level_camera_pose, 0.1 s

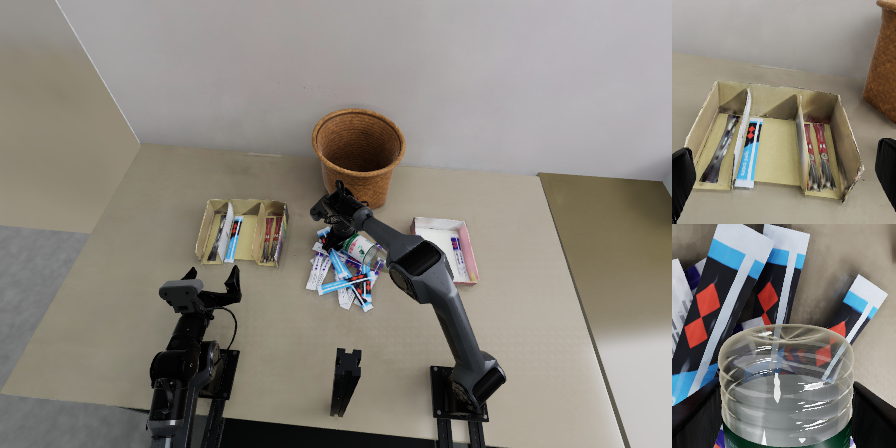R 51 872 534, 12 98 14, 66 -18 73, 66. L -262 736 355, 6 22 97, 98 -20 -2, 100. Camera 926, 2 83 56, 100 -3 0
R513718384512598514566482573066 L435684339506522597598480498100

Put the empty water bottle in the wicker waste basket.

R513718384510598514566482573050
